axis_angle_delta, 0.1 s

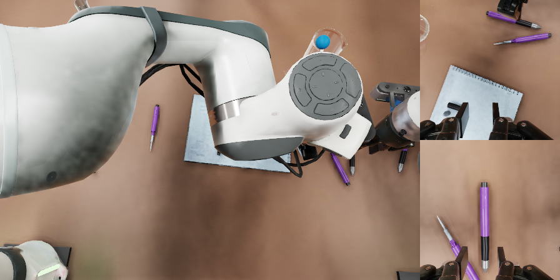R 352 -306 74, 0 0 -100, -9 -100 0, 38. L 344 -95 189, 25 -23 -94, -94 -30 -17, 32. Camera 111 90 748, 33 2 -94, 6 -100 0

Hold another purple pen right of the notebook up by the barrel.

right position: -0.1 0.0 0.0; rotation: -0.76 0.43 0.48 0.3; gripper: 3.8
left position: -1.6 -0.7 1.2; rotation: 0.05 0.26 -0.96 9.3; gripper: 3.2
